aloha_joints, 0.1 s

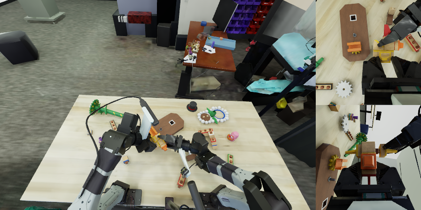R joints 32 75 27 39 -42 -104, 258 64 187, 26 96 -12, -9 15 98, 31. L joints -16 62 70 -67 25 36, 227 100 233, 34 -54 -77, -85 -52 -1, 30. Camera -58 76 865, 63 1 -78, 4 -100 2
[-0.284, 1.081, 1.230, -1.165, 0.439, 0.629, 0.33, 0.560, 1.317, 0.474, 0.673, -0.739, -1.812, 0.33]

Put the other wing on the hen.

[-0.290, 1.080, 1.229, -1.163, 0.438, 0.624, 0.00, 0.560, 1.317, 0.474, 0.673, -0.739, -1.812, 0.00]
